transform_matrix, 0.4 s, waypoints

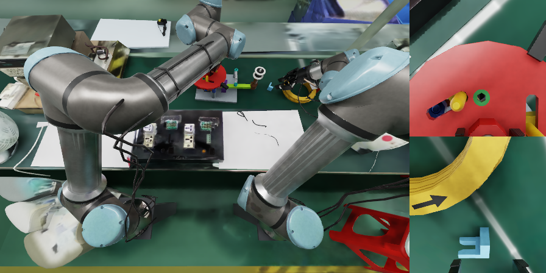R 680 -410 68, 30 54 -79, -88 48 0, 50. L 684 -12 152, -1 1 -100, 67 74 0, 44. Camera 76 1 753, 38 0 -93, 1 -100 0
right matrix: -0.374 -0.879 0.295 0.680 -0.694 0.476 0.540 -0.410 -0.615 -0.003 -0.788 0.068; gripper: 0.050
left matrix: -0.738 0.674 -0.010 0.684 0.674 0.739 0.011 -0.012 0.015 0.001 -1.000 0.152; gripper: 0.044

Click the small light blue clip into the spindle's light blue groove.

right matrix: -0.373 -0.880 0.294 0.680 -0.694 0.476 0.541 -0.410 -0.616 -0.002 -0.788 0.068; gripper: 0.051
left matrix: -0.739 0.674 -0.009 0.685 0.674 0.739 0.009 -0.013 0.013 0.001 -1.000 0.205
